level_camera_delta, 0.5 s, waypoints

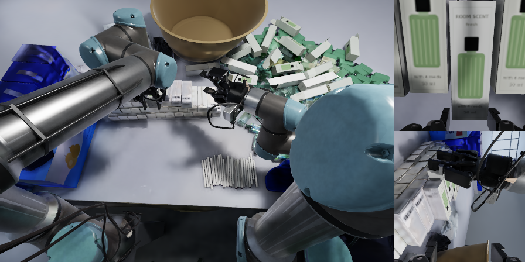R 18 511 423, -75 27 61, -20 -96 17, 67. L -182 611 391, 0 96 -27, 100 0 1, 49. Camera 750, -2 91 42, 100 2 0

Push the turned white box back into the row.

R500500500500500500501 L501498488501500500469
